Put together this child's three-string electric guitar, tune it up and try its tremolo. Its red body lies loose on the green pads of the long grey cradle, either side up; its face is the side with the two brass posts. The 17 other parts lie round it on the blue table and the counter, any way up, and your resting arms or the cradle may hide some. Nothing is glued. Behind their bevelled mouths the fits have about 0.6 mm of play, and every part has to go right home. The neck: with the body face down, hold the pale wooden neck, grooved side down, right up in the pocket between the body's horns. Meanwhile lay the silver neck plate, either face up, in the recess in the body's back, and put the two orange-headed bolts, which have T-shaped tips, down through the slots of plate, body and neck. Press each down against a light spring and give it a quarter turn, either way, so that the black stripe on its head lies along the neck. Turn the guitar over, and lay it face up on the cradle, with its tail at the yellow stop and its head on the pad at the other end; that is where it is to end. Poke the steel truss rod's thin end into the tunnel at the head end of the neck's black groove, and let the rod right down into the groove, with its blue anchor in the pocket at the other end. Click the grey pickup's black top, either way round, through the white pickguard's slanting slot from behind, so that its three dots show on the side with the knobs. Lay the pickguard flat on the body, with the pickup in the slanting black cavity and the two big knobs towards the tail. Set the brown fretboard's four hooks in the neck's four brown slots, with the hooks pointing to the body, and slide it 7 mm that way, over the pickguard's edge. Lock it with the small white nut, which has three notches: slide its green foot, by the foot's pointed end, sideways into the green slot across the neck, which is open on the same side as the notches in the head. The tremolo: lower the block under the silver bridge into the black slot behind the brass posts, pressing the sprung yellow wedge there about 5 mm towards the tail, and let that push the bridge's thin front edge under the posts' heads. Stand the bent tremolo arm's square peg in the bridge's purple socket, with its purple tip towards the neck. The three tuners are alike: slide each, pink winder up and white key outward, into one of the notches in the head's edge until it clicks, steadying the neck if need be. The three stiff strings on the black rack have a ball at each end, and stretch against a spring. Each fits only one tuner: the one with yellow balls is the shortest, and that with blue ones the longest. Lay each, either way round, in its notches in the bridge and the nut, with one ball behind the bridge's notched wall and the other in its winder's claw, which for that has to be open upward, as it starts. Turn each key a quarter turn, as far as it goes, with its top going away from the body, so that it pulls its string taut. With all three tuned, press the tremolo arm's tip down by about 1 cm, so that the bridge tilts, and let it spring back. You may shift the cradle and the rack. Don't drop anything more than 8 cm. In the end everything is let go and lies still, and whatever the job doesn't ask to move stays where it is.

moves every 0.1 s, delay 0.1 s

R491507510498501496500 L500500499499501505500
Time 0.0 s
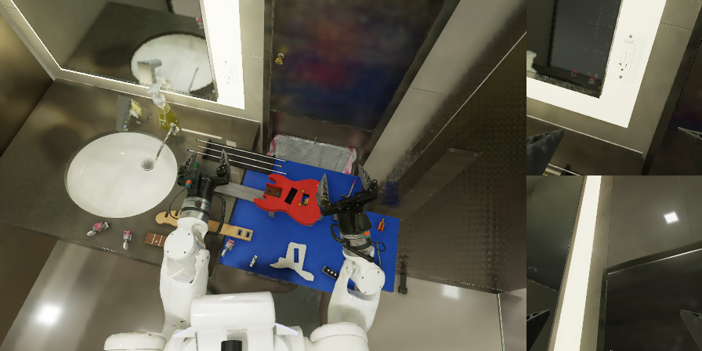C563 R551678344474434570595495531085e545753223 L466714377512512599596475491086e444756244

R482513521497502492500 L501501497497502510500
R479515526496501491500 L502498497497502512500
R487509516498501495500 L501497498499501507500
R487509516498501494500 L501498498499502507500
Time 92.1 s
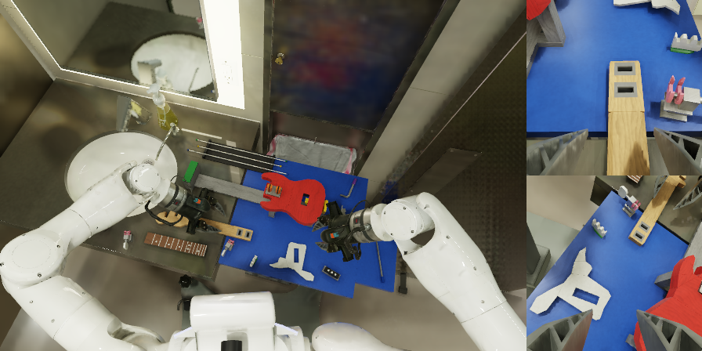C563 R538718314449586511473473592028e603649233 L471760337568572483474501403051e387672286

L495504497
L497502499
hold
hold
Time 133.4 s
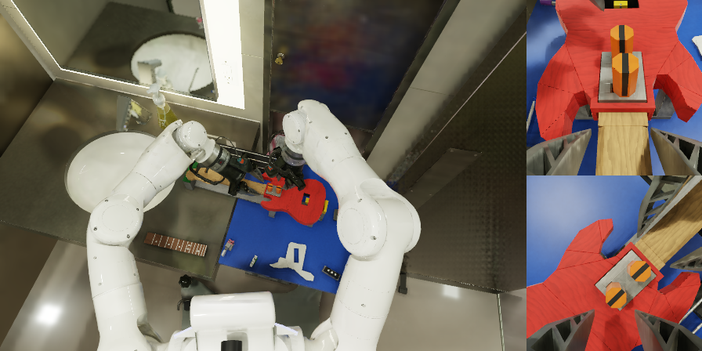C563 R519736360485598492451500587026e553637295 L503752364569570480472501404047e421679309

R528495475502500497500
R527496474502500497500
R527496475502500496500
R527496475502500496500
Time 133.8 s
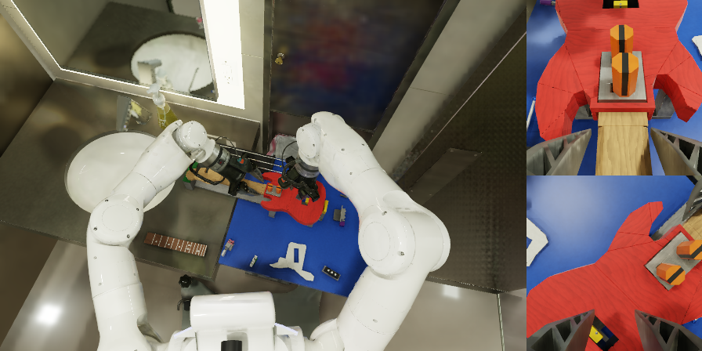C563 R529734350488599494451499587026e559630286 L503752364569570480472501404047e421679309

R527495475502501497500
R527495474502501497500e522491471
R526496475503500497500e522493470
R525496475502500497500
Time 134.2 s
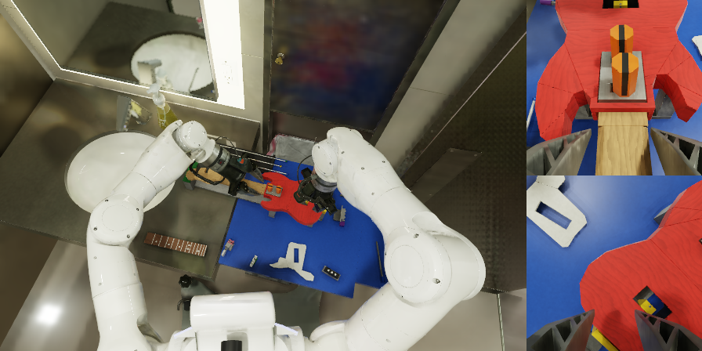C563 R541732341493600497451499587026e567626275 L503752364569570480472501404047e421679309

R526495475502500497500
R527495475502500497500
R526496475502500497500 L501497499
R526496475503500497500 L503495499
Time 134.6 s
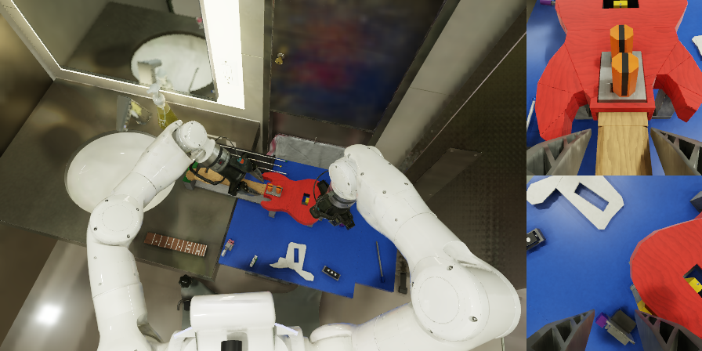C563 R552730331497600500451499587026e573623262 L503752364569570480472501404047e421679309

R526495475503500497500e518502465 L504493499500500501500
R525495475502500498500e518505465 L505492499500500501505
R525495475502500498500 L506492499500501501505
R526495475502500497500 L505493499
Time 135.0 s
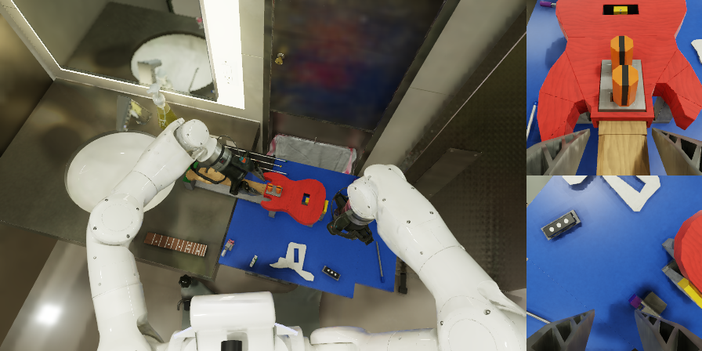C563 R563728321501600504451497587026e580624248 L504750364568571480471500404050e422677309

R526495475502500497500 L503494500
R526496475502500497500 L501496501
R526496475502501497500 L501498500
R526495475502501497500e505511462
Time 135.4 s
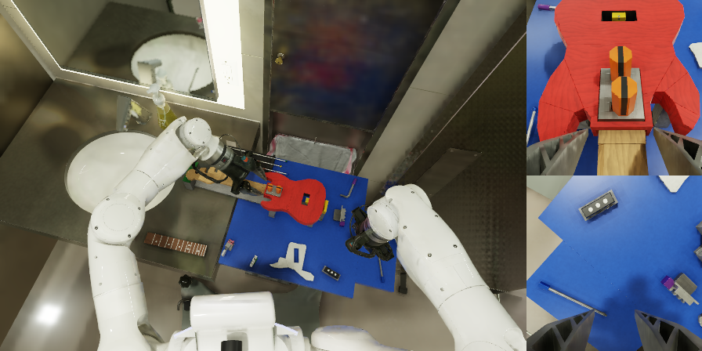C563 R574726311505600506451497587026e582626234 L505749363567571479471500404051e422677309

R526495475503500497500e503513461 Le501494499
R522496478503500498500 Le501494499
R515497485
R513498488501500498500
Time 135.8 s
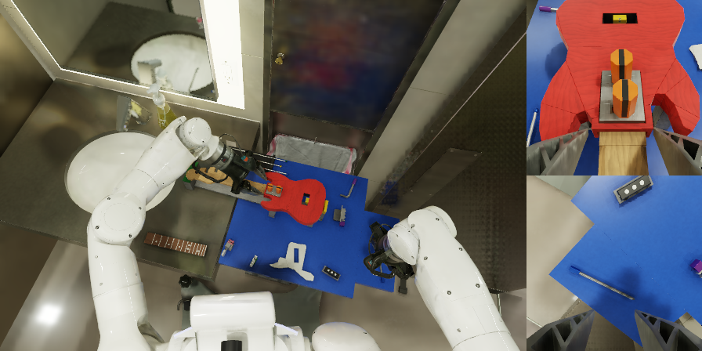C563 R583725302508599510451496587026e583630220 L505748364568571479471500404051e423676309

R514498488
R512498488501500499500
R510498491
R508499492501501498500
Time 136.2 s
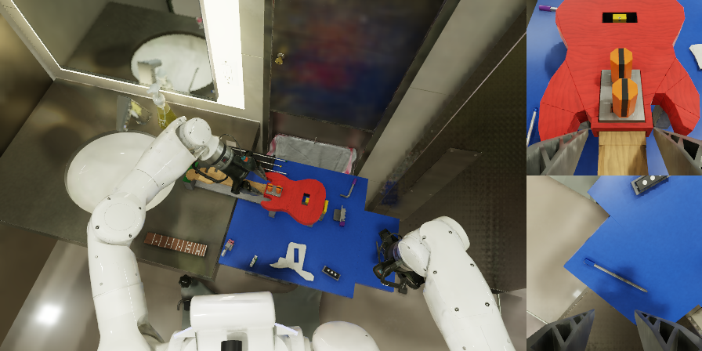C563 R588724298510599511450495587026e581632214 L505749363568571479471500404051e423676309

R508499493
R506499495
R505499496
R506499495
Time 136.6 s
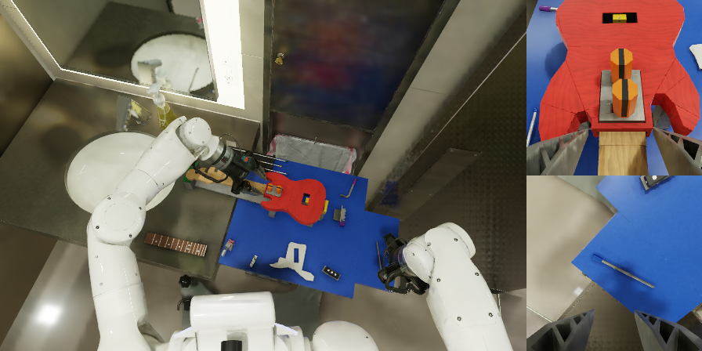C563 R590723295511599511451495587026e580632211 L505748363568571479471500404051e423675309

R506499495
R505499496501500499500
R504499498
hold
